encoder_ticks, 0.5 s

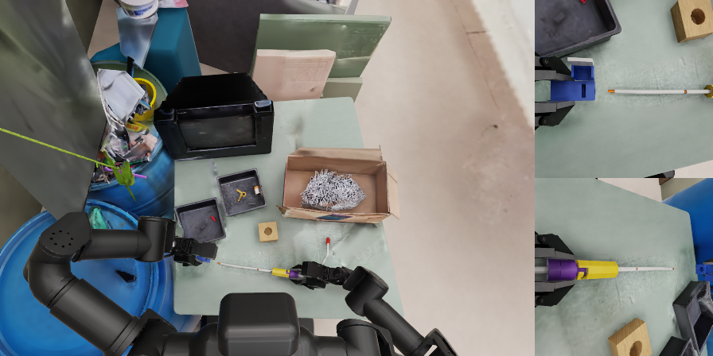R joints 19 -55 23 -125 -5 21 42, 235 -131 20, 9 70 -71, 99 -14 0, 26. L joints 56 128 18 -130 47 25 -17, 281 217 71, -3 -25 -97, -99 13 0, 24. Camera 76 -7 1314, 38 -1 -92, 2 -100 2
2266,1425,2310,624,1994,2288,2524,26,2681,3505,2254,563,2583,2334,1858,24

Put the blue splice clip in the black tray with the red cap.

2266,1425,2310,624,1994,2288,2524,38,2668,3505,2274,556,2610,2394,1896,0
